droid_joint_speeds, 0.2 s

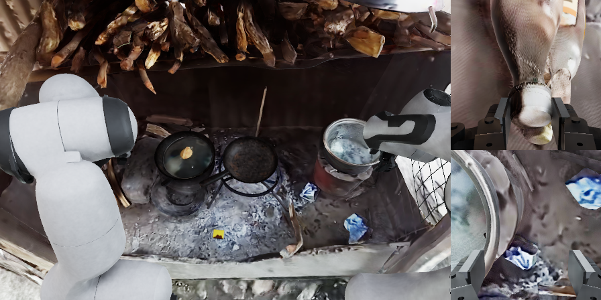R joints -11 -5 -2 -142 4 146 28, 495 -420 356, 17 0 -98, -98 0 -17, 60. L joints 1 19 25 -132 52 139 -1, 426 619 253, -21 58 -78, -90 -43 -8, 29. Camera -123 55 1099, 64 5 -76, 8 -100 0

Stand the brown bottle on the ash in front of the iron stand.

[0.00, 0.00, 0.00, 0.00, 0.00, 0.00, 0.00, 0.29, -0.02, -0.09, -0.01, -0.02, -0.06, -0.08, 0.04, 1.00]
